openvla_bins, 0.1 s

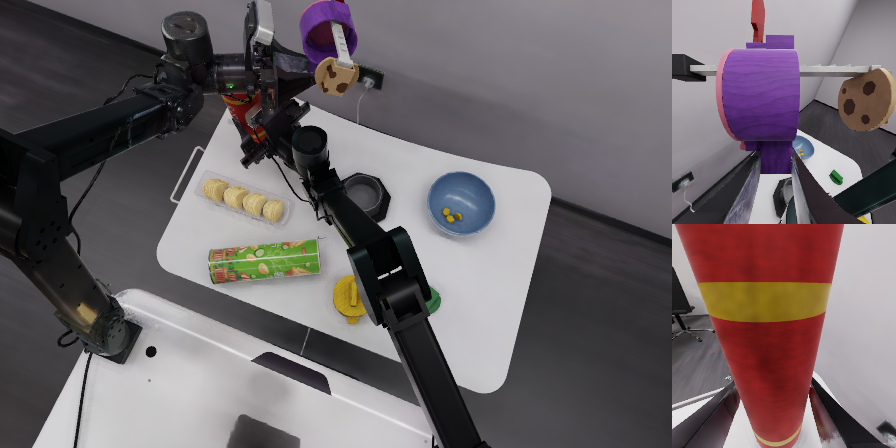R -167 -219 911, -71 -65 28, 70 -69 18, 68. L -35 -234 712, 99 -9 13, 15 83 -54, 31. Camera 912, 0 -30 -95

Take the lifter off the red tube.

127 128 130 127 128 128 81 128 128 128 128 128 128 0
